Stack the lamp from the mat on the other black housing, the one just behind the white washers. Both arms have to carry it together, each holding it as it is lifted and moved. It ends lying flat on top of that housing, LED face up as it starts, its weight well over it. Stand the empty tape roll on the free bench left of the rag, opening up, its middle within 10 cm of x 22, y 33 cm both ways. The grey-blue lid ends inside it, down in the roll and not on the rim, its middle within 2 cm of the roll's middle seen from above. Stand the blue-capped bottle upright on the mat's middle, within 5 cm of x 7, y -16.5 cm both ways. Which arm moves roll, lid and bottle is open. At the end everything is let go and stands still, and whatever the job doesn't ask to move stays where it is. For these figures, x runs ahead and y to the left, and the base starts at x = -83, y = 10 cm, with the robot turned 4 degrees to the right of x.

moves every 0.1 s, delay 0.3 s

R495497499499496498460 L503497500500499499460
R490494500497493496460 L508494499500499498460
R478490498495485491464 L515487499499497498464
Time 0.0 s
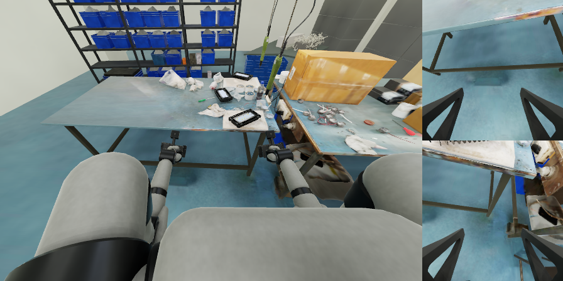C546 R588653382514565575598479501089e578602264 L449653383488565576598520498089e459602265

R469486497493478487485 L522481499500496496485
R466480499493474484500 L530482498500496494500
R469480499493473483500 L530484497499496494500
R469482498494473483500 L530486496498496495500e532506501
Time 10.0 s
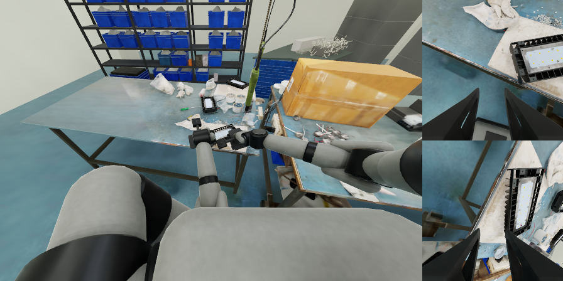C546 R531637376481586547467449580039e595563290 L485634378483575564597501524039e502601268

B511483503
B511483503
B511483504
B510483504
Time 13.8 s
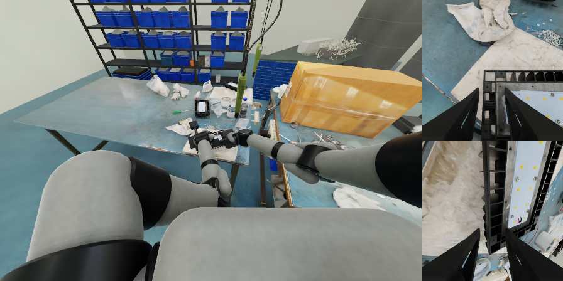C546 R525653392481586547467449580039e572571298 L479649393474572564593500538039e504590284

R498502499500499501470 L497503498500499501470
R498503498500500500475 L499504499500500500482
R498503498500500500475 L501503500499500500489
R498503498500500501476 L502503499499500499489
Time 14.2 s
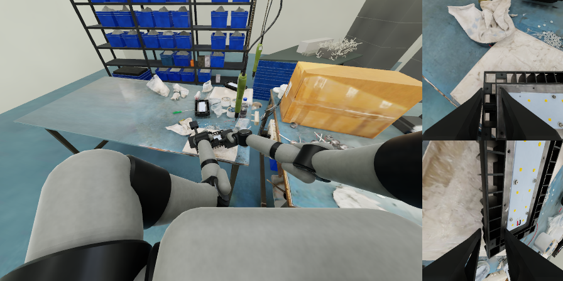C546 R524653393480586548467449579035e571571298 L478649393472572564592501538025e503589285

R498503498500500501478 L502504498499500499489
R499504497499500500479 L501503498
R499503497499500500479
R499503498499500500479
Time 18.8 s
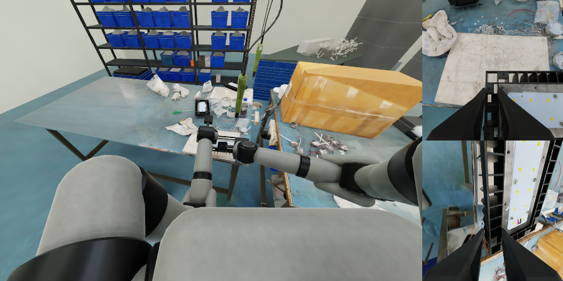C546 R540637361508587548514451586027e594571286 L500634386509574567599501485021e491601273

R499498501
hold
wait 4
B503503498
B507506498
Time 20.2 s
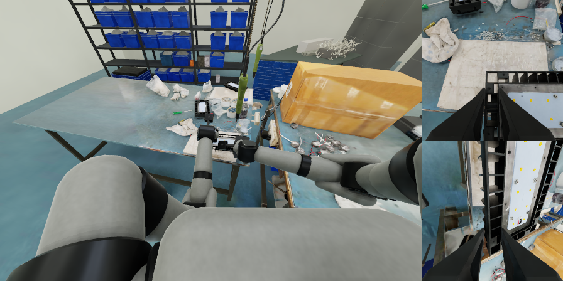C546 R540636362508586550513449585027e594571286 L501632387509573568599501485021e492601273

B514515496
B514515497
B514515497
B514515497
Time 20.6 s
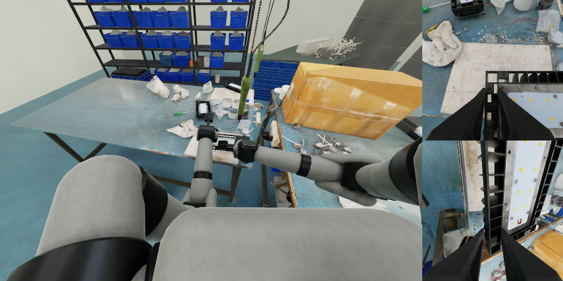C546 R540636362508586550513449585027e594571286 L501632387509573568599501485021e492601273

B514514496
B514514496
B514514497
B514514497
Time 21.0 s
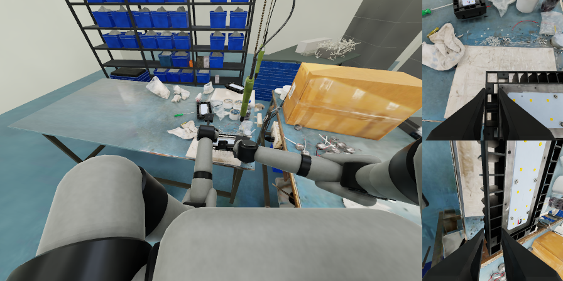C546 R540635362508586550513449585027e594571286 L501632387509573568599501485021e492601273

B514515497
B514515496
B514515496
B514515497
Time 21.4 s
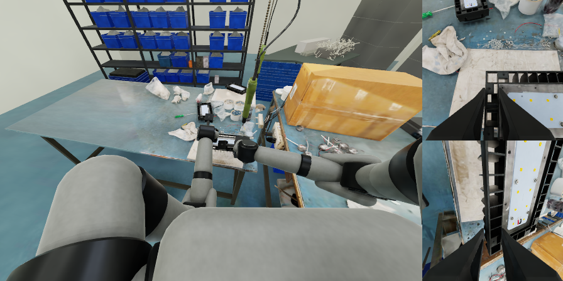C546 R540635362508586550513449585027e594571286 L501632387509573568599501485021e492601273

B514514497
B514514497
B514514496
B514514496
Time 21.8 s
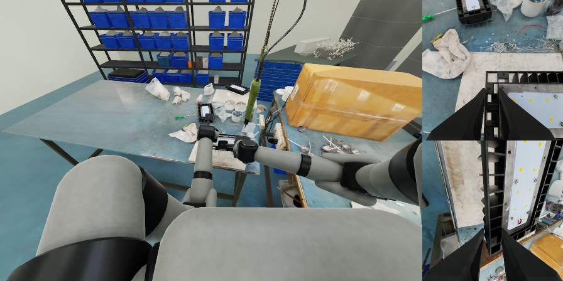C546 R540635362508586550513449585027e594571286 L501632387509573568599501485021e492601273

B514515497
B514515497
B514515497
B514514496
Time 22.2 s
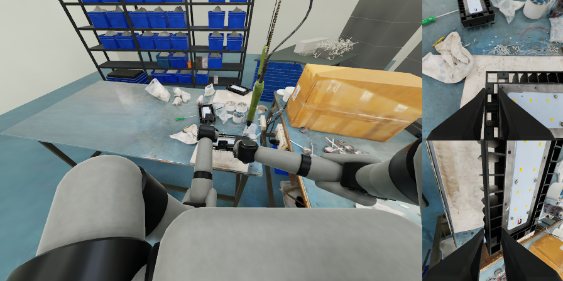C546 R540635362508586550513449585027e594571286 L501632387509573568599501485021e492601273

B514514496
B514514497
B514514497
B514515497
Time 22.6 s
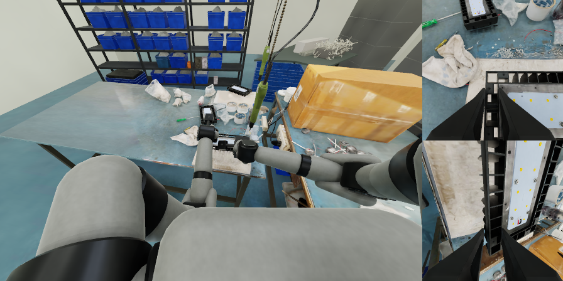C546 R540635362508586550513449585027e594571286 L501632387509572568599501485021e492601273

B514515496
B514515496
B514515497
B514514497
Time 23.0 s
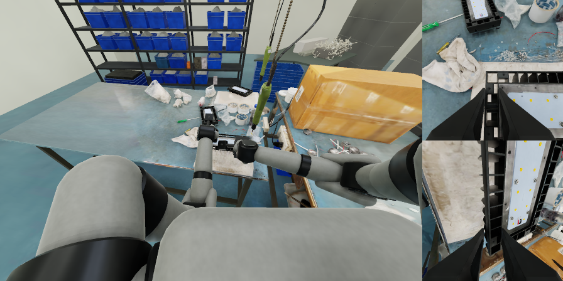C546 R540635362508586550513449585027e594571286 L501632387509572568599501485021e492601273

B514514497
B514514497
B514514496
B514515496
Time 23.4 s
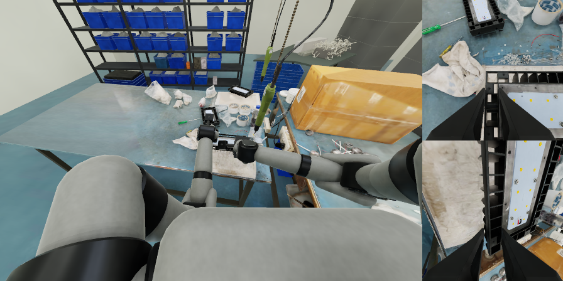C546 R540635362508586550513449585027e594571286 L501632387509572568599501485021e492601273

B514515496
B514515497
B514515497
B514514497
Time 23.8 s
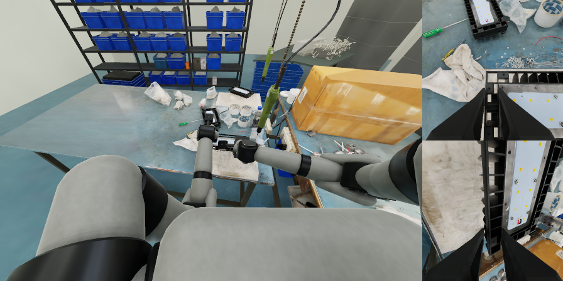C546 R540635362508586550513449585027e594571286 L501632387509572568599501485021e492601273

B514514497
B514514496
B514515496
B514515497
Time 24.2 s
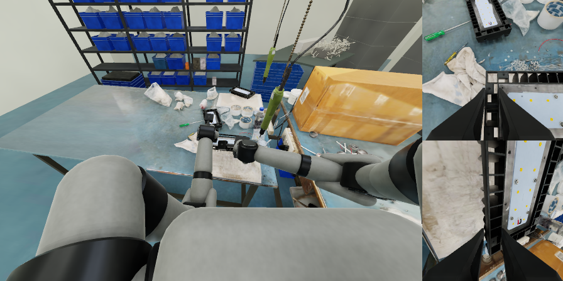C546 R540635362508586550513449585027e594571286 L501632387509572568599501485021e492601273

B514515497
B514515497
B514514497
B514514496
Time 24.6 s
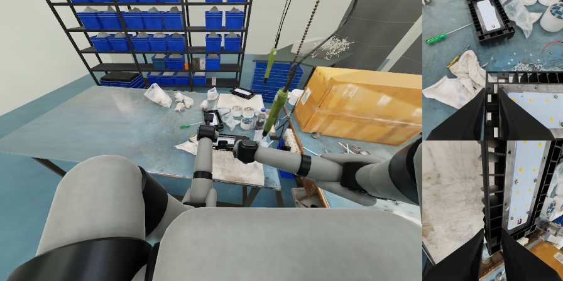C546 R540635362508586550513449585027e594571286 L501632387509572568599501485021e492601273

B514514496
B513514497
B513515497
B513515497
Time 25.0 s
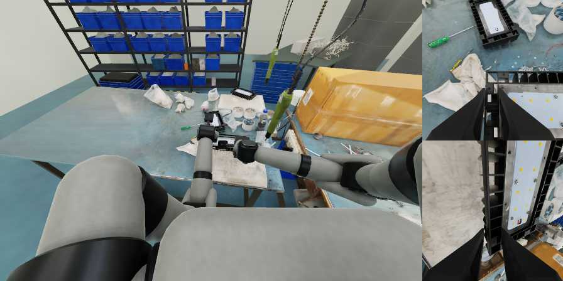C546 R540635362508586550513449585027e594571286 L501632387509572568599501485021e492601273

B514515496
B514515496
B514514497
B514514497
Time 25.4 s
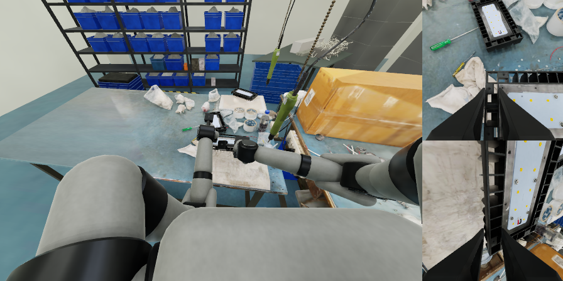C546 R540635362508586550513449585027e594571286 L501632387509572568599501485021e492601273

B514514497
B514515496
B514515496
B514515497
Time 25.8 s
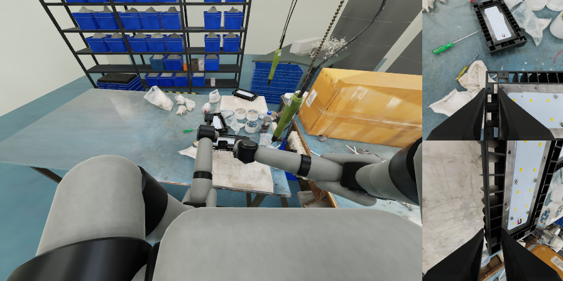C546 R540635362508586550513449585027e594571286 L501632387509572568599501485021e492601273

B514515497
B514514497
B514514497
B514514496
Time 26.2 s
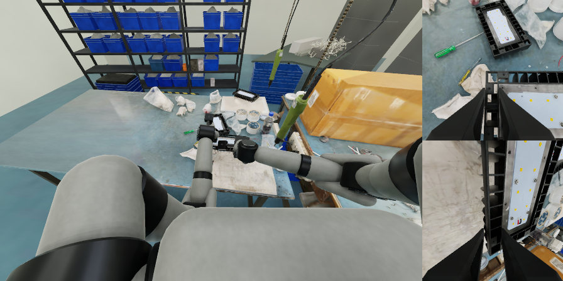C546 R540635362508586550513449585027e594571286 L501632387509572568599501485021e492601273

B514515496
B514515496
B514515497
B514515497
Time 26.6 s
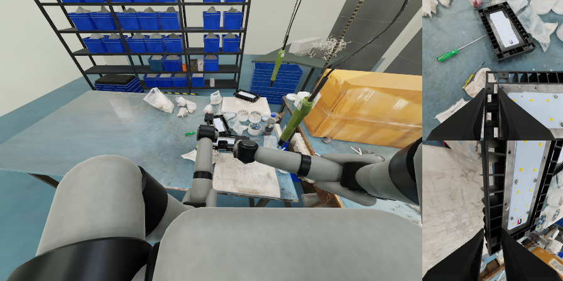C546 R540635362508586550513449585027e594571286 L501632387509572568599501485021e492601273

B514514497
B514514497
B514514496
B513515496
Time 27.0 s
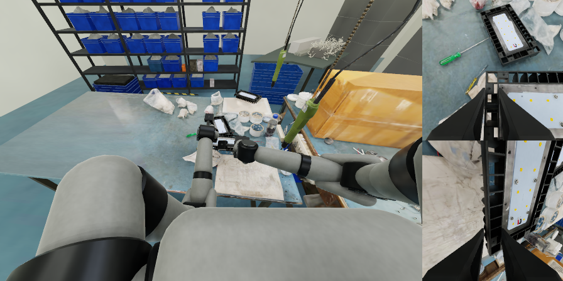C546 R540635362508586550513449585027e594571286 L501632387509572568599501485021e492601273

B513515497
B513515497
B514515497
B514514496
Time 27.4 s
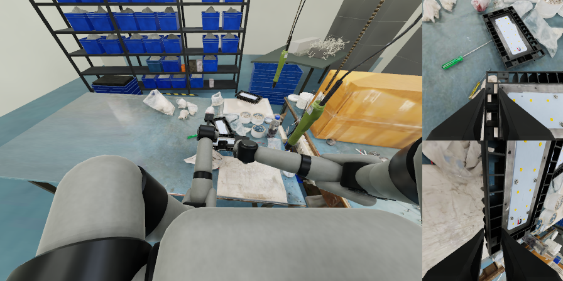C546 R540635362508586550513449585027e594571286 L501632387509572568599501485021e492601273

B514514496
B514514497
B514515497
B514515497
